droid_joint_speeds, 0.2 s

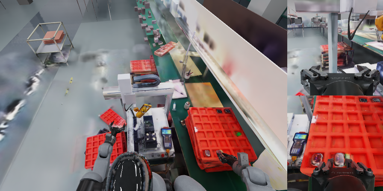R joints -19 -53 -49 123 88 -17 -24, 248 -543 307, 62 2 -79, 5 -100 1, 34. L joints 85 -78 -34 -117 -11 26 6, 540 215 192, 95 -16 -26, -17 -99 0, 102. Camera -61 -50 1282, 64 4 -76, 3 -100 -2

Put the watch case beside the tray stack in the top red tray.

[-0.01, 0.04, 0.00, -0.01, 0.01, 0.00, 0.03, 0.78, 0.00, 0.00, 0.00, 0.00, 0.00, 0.00, 0.00, 0.00]
